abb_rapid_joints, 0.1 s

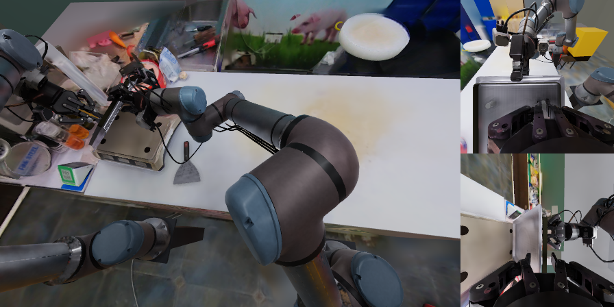R joints 132 -47 78 -195 -48 80, 417 446 315, 9 97 -21, 3 21 98, 51. L joints 115 -89 97 -72 -125 -50, 361 502 298, -7 -67 -74, -100 10 0, 13. Camera 78 -10 752, 39 11 -91, 12 -99 -7
T_ROB_R: MoveAbsJ [132.2,-47.3,78.3,-194.9,-47.9,80.5], vmax, fine, tool0;
T_ROB_R: g_MoveTo 50.5;
T_ROB_L: MoveAbsJ [115.3,-89.4,97.3,-72.4,-125.2,-50.0], vmax, fine, tool0;
T_ROB_L: g_MoveTo 13.0;

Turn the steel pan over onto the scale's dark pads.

T_ROB_R: MoveAbsJ [132.3,-47.0,78.0,-194.7,-48.0,80.6], vmax, fine, tool0;
T_ROB_R: g_MoveTo 50.2;
T_ROB_L: g_MoveTo 0.2;
